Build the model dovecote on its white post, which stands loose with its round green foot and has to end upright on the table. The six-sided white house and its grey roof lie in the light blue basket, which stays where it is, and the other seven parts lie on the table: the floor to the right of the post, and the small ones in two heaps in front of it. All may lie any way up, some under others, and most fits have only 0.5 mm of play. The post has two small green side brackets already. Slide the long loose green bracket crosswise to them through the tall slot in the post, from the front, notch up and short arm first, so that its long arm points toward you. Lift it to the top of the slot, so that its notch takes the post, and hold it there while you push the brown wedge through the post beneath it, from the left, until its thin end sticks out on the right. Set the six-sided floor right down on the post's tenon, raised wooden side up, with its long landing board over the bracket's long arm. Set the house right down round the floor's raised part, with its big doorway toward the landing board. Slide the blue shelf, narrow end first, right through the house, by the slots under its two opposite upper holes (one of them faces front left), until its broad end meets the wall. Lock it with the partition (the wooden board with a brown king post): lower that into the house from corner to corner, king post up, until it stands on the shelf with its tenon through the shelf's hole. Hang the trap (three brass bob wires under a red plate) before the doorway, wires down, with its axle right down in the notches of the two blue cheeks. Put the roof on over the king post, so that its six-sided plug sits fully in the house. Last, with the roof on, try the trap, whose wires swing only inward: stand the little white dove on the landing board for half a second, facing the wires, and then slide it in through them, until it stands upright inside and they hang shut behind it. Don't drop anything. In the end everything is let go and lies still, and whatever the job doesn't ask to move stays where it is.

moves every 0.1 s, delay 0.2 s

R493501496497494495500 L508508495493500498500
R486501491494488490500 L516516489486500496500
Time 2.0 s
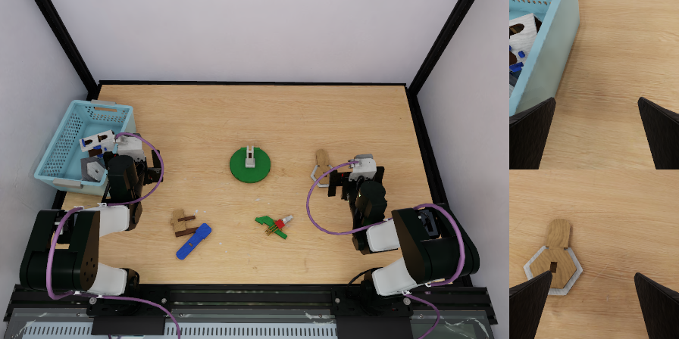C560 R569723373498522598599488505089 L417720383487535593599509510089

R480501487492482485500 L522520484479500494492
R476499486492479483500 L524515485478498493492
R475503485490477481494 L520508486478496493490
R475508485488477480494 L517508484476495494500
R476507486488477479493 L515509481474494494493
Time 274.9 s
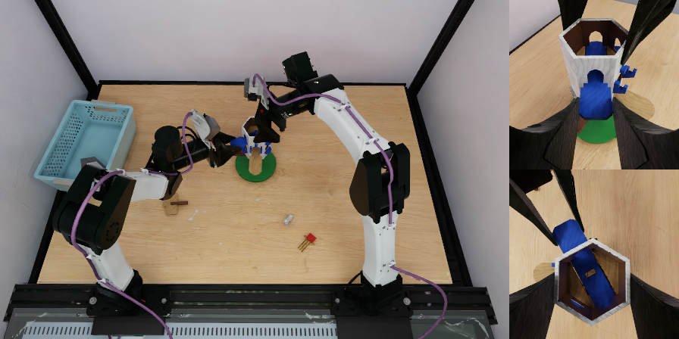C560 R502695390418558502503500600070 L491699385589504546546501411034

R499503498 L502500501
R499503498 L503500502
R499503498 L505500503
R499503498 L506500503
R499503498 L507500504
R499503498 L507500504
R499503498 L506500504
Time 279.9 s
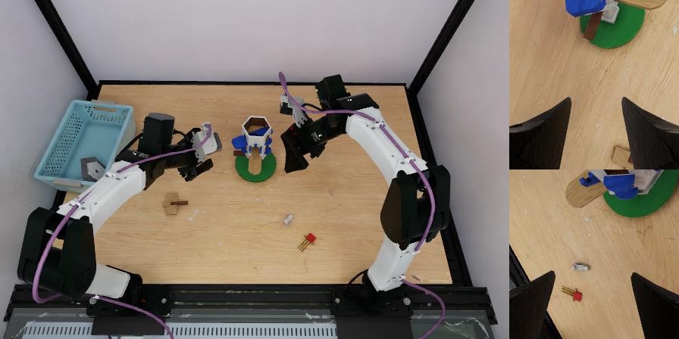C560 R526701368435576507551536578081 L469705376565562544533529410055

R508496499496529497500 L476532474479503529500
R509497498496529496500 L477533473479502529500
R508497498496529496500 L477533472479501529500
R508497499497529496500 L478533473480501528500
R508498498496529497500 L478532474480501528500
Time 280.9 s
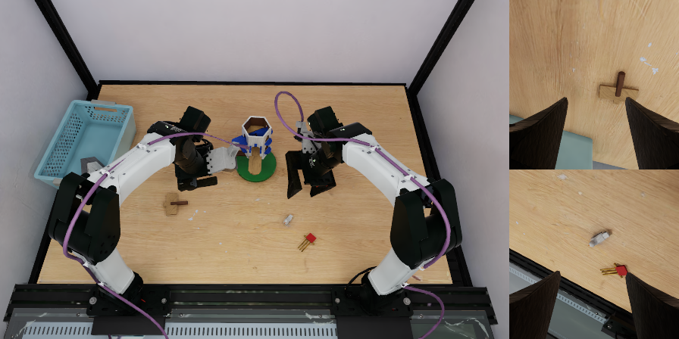C560 R531714350461592507591537517069 L458720366513598513512512401062

R511502497494529496500 L478532476483500529500
R512502497494529496500 L481523479487499522500
R513503495493529495500 L484513482491498516500
R514504493492529495500 L486504485494497510500
R514504492492529495500 L489501487495497507500
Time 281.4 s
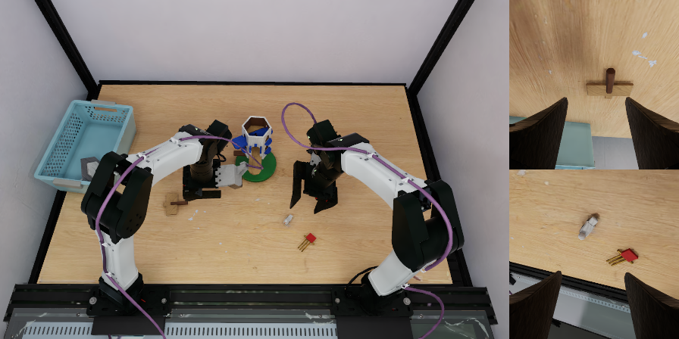C560 R534721343471596501594529484067 L455730363489599501506502400062

R515505492492529495500 L491502487495497505500
R517505492492529494500 L492502487494498505500
R517504495492528494500 L493503488495498504500
R517502498494526495500 L495503490496499503500
R515501501495523496500 L497503494497499502500
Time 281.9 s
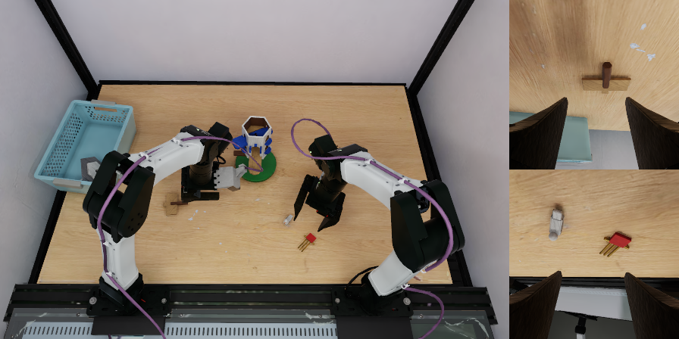C560 R537726336478597492589516457067 L453730361485599500507501400062

R512498505498517497500 L499503496
R510497506499514497500 L499503497
R509497506500513498500 L500502499
R510499504499513497500
R511500503499513497500
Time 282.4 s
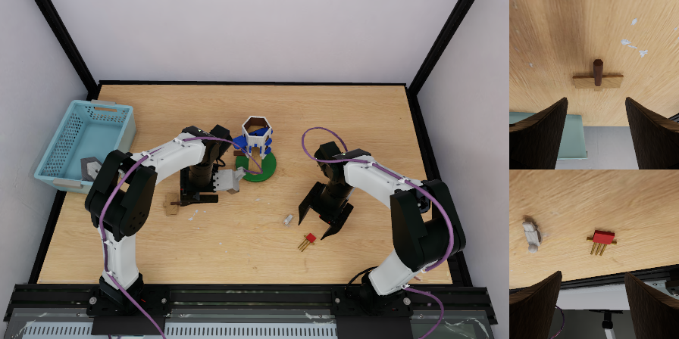C560 R539729333481597486580507441067 L452730359483598496509498400062

R511499504499513497500
R511499504499512497500
R510498506500510498500
R508496508501508499500
R507495509502506499500
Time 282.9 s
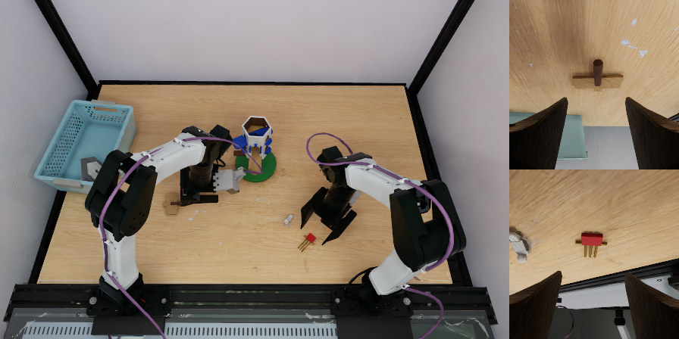C560 R541731330483597483574501433067 L452730359483598496509498400062

R507495510502505499500
R506495509503505499500
R506495509503505499500
R506495509503504499500
R504495507503503500500
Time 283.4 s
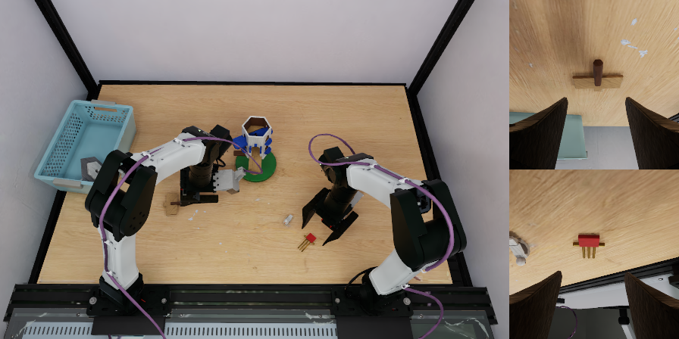C560 R542731330483597482572500430067 L452730359483598496509498400062

R501495506
R499495505
R498496504
R499498503
R499499503
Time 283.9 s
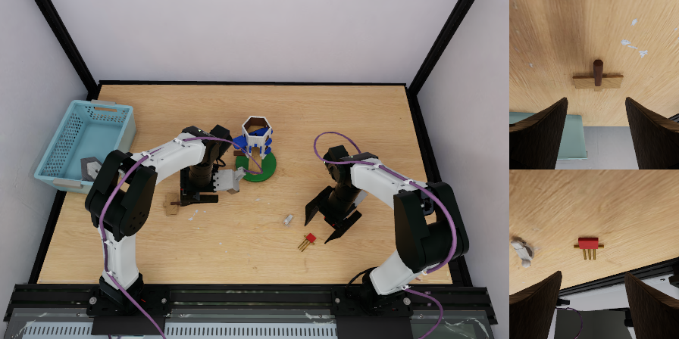C560 R543730332483597485569501428067 L452730359483598496509498400062

R499499502
R499500502
hold
hold
hold
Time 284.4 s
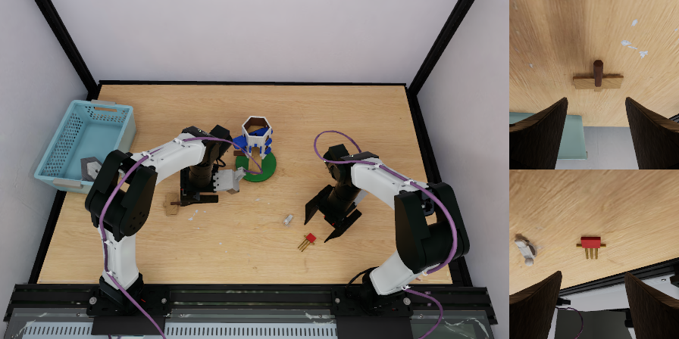C560 R543730332483597485569502428067 L452730359483598496509498400062

R498510500500498500475 L499508499501501500467
R496517501500497500475 L498515498502501500467
R495523501500497500481 L497519498502501500475
R496523499499497500500 L499513501503501499500
R497523496 L501511506504501499500
R498521494 L501510507503500499500
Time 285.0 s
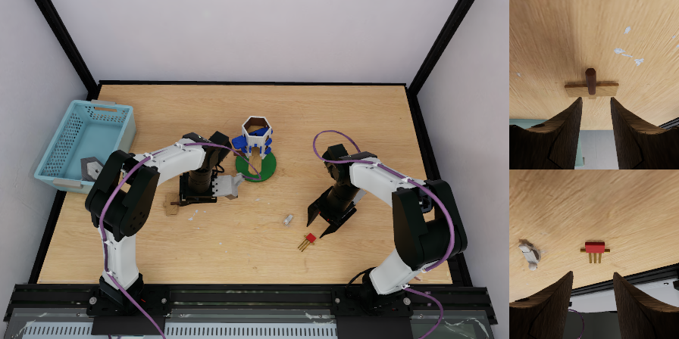C560 R543732334482597486569502428042 L451735357482598495508497400030

R498521494 L500510506
R498521493 L499510505
R498520493 L498512503
R498519493 L497514502
R498519493 L497514502
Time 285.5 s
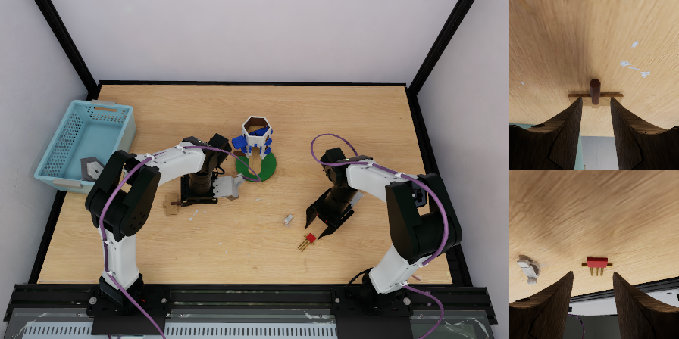C560 R542736334482597486569502428042 L452738358484599499508500400030

R498516493 L497510503
R498513492 L497507503
R499510492 L497504503
R499510491 L497504502
R499510491 L496504501
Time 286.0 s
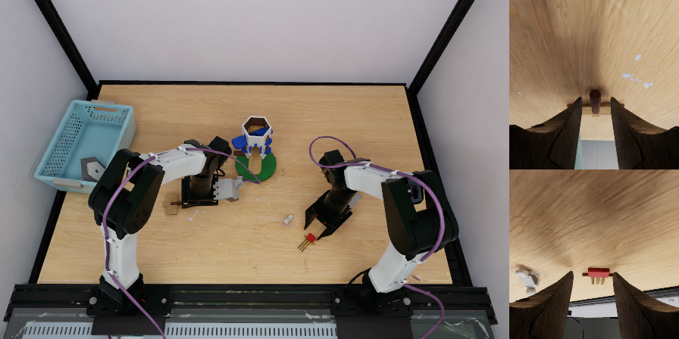C560 R542739335482598487570503428042 L452741358484599499508500400030

R499509491 L496503501
R500508492 L496503501
R500505495 L497502501
R500504496 L498501501
R500504496
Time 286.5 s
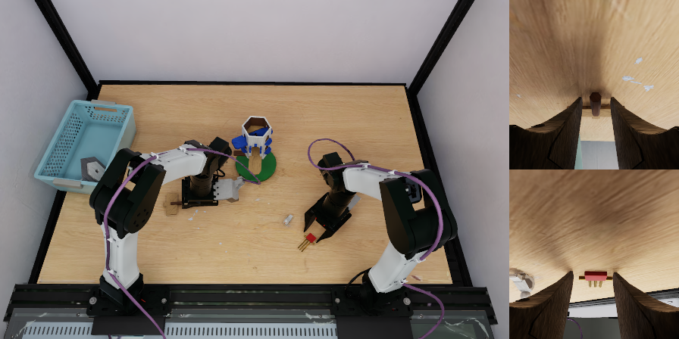C560 R542740333483597486570502429042 L451742358484599498508499400030

R500504496
R500504496
R500504496
R500504496
R500504496
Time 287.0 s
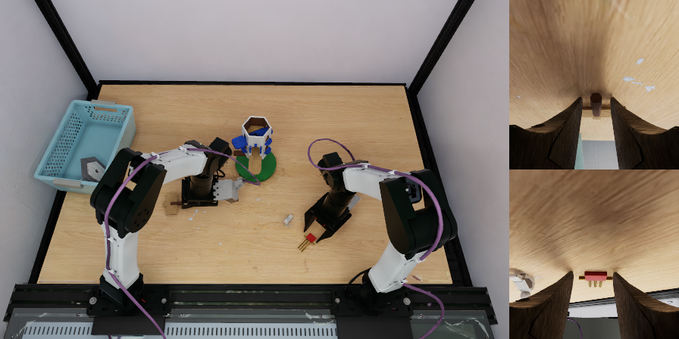C560 R542740333483597486570502429042 L451742359483599498507500400030

R500504496
R500504496
R500504496
R500503495 L500499500501500500471
R501503495 L500499500501500500471
R501502495499499500493 L500499500501500500482
R501502495499499500493 L500499500500500500491
R501502496500500500494 L500499500500500500491
R500503497 L501499500500500500491
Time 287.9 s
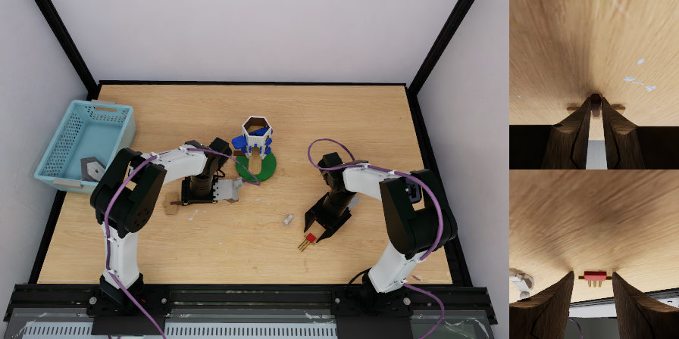C560 R542741333483597485570502429038 L451742359483599499507500400011

R501503498
R501504497
R501504497
R501504497
R501504497
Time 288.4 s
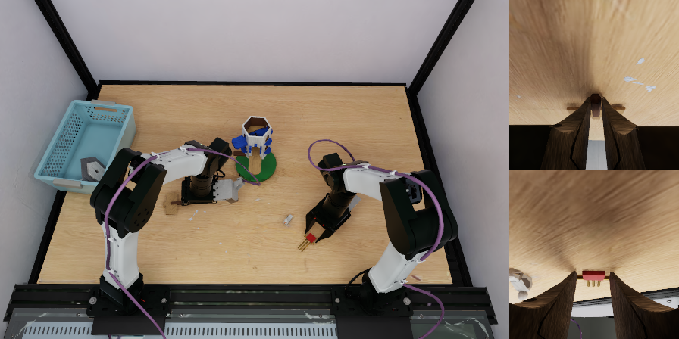C560 R542741332483597485570502429035 L451742359483598499507500400011

R501504497
R501504497
R501504497
R501504497
R501504497
R501504497
R501504497
R501504497
R501504497
R501504497
R500504497
R500505496
R500505496
R499506496
R499506496
R499506496
R499506496
R499506496
R499506496
R499506496
R499506496
R499506496
R499506496
R499506496
R499506496
R499506496
R499506496
R500505497499499500492
R500504497499499500492
R500504498499500500468
R499504499500500500473
R500502501500500500478
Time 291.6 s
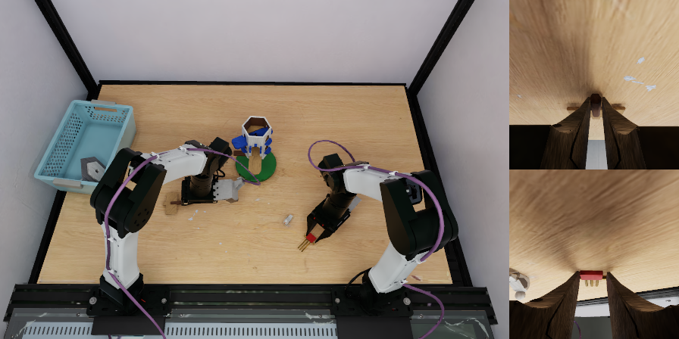C560 R542741332483597484570501429026 L451741359483598498507500400011

R500502501500500500478
R500502501500500500478
R500490501 L501489500
R501479502 L502478499
R502468504 L503467499
R502457505 L502460498
R502461507 L500467497
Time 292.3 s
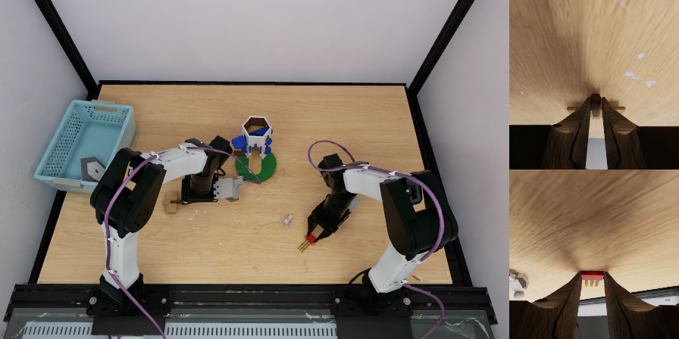C560 R542740331483597483570500429023 L452738359482598498507499400011

R502471503 L499479495
R503483498 L498491493
R503488498 L498497493
R503488500 L499497496
R502488501 L499497497
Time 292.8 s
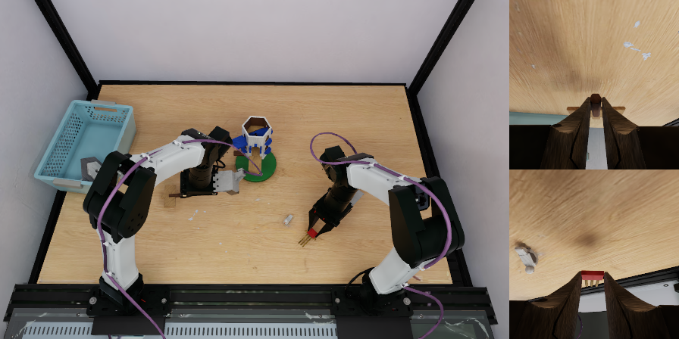C560 R542733333483597485570501429023 L452731360483599499507500400011

R502489503 L500498497
R501491504 L500498498
R501495504 L500498498
R501499502
hold
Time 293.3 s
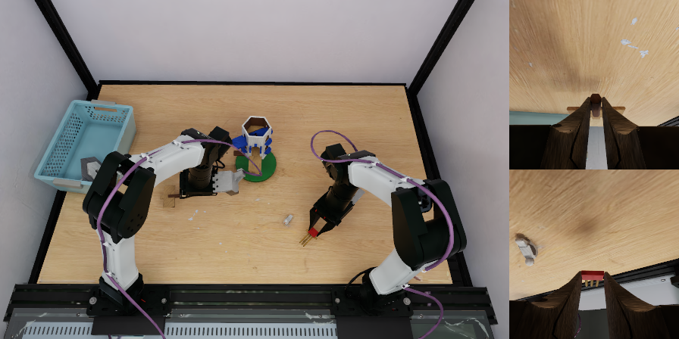C560 R542730333482597485571502430023 L452730359483599499508500400011

L500502498
L500503498
L499503498
L499503498
L499502499
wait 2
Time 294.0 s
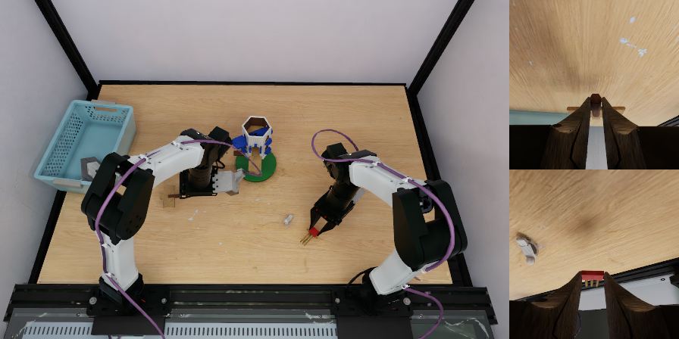C560 R542730333483597484571501429023 L452730359483598499508500400011

hold
R491492510506500503490 L503498505502499494490
R482484519511499505490 L507496509504499489490
R474477526515499507490 L510494513506498485490
R467471532518499509490 L514489516508498481490
R464470532519499511490 L515486519509498479490
R464471531517500511490 L517486519508498479490
R464470531517500511490 L519484518508499478490
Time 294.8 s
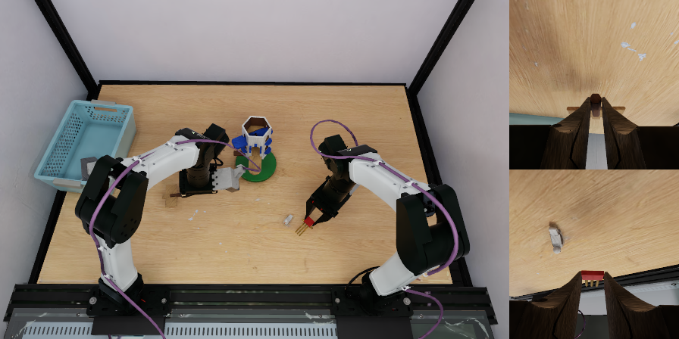C560 R538724339479598496572513432023 L454728360492600502510503401011

R462468533518500512490 L521482518508500478490
R461467533519500513490 L521480518509500478490
R456462537522500515490 L524473519510499475490
R452457542524499516490 L527467520511499473490
R449454545526499517490 L530460521512499470490
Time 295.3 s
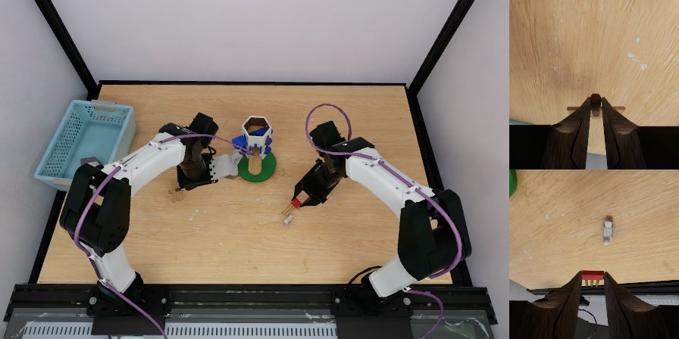C560 R528715350471594516571533437023 L459722364514599510516507402011

R450452546526499517490 L533455522513498469490
R455458541524499516490 L535451522513498468490
R460462536521499515490 L536449522513497469490
R467471528517499512490 L530457520510498474490
R471475524514499510490 L530454521511498474490
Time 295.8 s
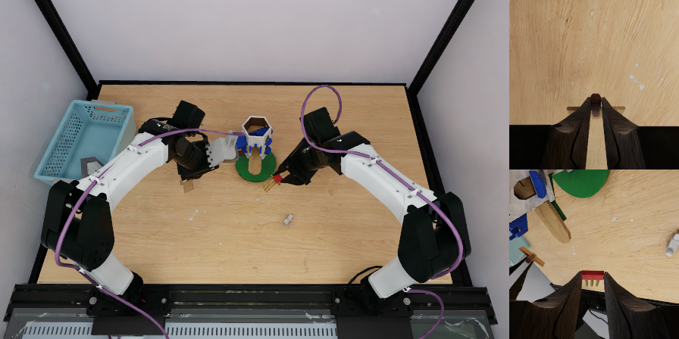C560 R516704362459584536566555448023 L466710367538590519521512403011

R473477521513499509490 L531450522511498474490
R476480519511499508490 L529450523512498476490
R478483517510499507490 L532443524514498474490
R481485515509500507490 L534439525515498473490
R482487513508500506490 L533440524514499474490
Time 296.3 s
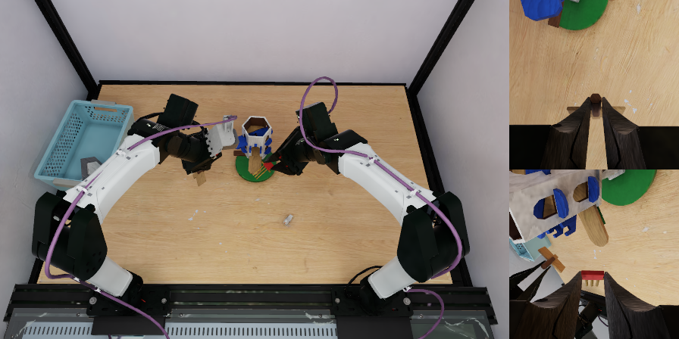C560 R511698368453576545562565456023 L473701369555579525528511405011

R483488511507500505490 L535437525515499474490
R485490509506499505490 L536434526515499473490
R486490508505499505490 L535436525515499475490
R486490508505499505490 L537433526516499474490
R487491507505499504490 L540432526517500473490
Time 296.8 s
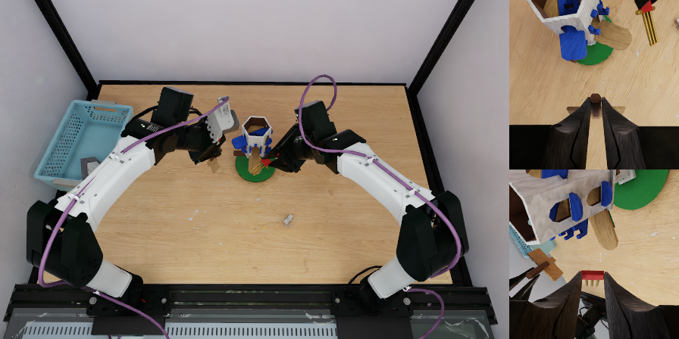C560 R509697369452574547561567458023 L481689373569564534536511407011

R488491507504499504490 L540434524517501474490
R490492505503499503490 L542438529517501474490
R495494504502500502490 L541444531516501476490
R498497501 L540451532515501477490
L536459530514501480490
